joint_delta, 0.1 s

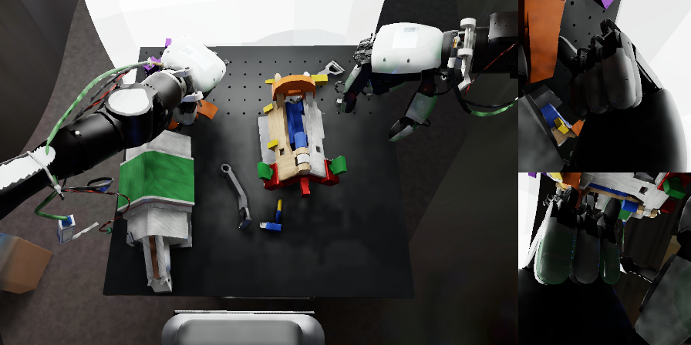R joints -16 -74 112 86 -69 -145, 480 -152 127, -61 46 -64, -55 -83 -8, 64, tips 38 116 70, 42 29 81, 23 76 1, 39 72 -12, 53 71 -25. L joints 23 -75 81 85 14 -12, 556 144 39, -10 -24 -97, 91 -42 1, 29, tips 33 -100 76, 36 -48 83, 15 -76 10, 30 -76 -4, 44 -76 -15. Camera 144 0 700, 39 3 -92, 2 -100 -3

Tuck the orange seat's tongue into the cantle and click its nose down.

R500500500500500500506t500500500i500501500 L484509494432501568485t500499500i500501500
